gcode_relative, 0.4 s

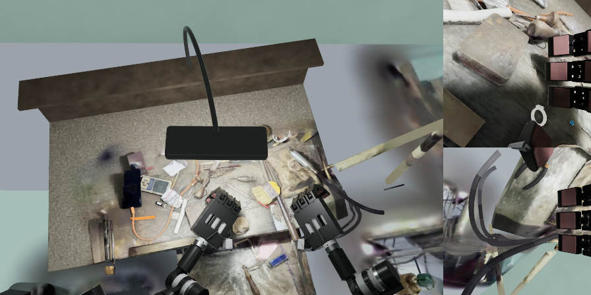R 429 -291 79, 30 52 -80, 93 -36 11, 62, tips -25 91 162, -21 154 180, -26 178 157, -24 197 129. L 441 32 16, 14 -75 -65, -98 -19 1, 45, tips -23 -98 157, -26 -142 157, -35 -166 136, -34 -182 107. Camera 42 24 1452, 43 1 -90, 1 -100 -1

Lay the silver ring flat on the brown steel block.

T1 G91 G1 X0.0 Y0.0 Z0.0 A0.0 B0.0 C0.0 S62.1
T2 G91 G1 X0.9 Y0.3 Z-3.8 A0.0 B0.0 C0.0 S44.7
T2 M100 (index) 4.1 1.0 -1.3
